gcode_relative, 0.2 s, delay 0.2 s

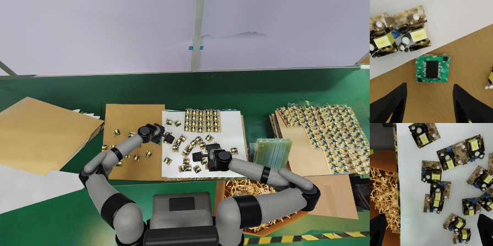R 296 -169 140, -1 2 -100, 100 3 -1, 89. L 461 129 53, -1 0 -100, -89 46 1, 46. Camera 63 -5 1163, 40 -3 -91, -4 -100 1

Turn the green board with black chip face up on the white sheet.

T1 G91 G1 X0.0 Y-0.6 Z0.2 A0.0 B-0.1 C0.0 S88.8
T2 G91 G1 X0.1 Y-0.1 Z-11.7 A0.0 B0.0 C0.0 S47.5
